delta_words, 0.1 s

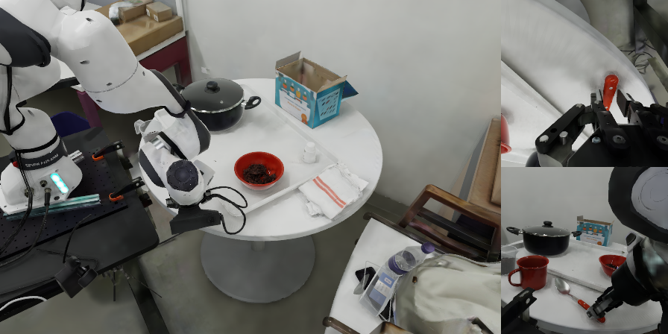R -187 841 725, -11 87 49, -97 1 -23, 24. Camera 855, 0 69 73, 100 0 0

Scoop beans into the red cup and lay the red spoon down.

R left 2 away 1 tipaway 0 open 14
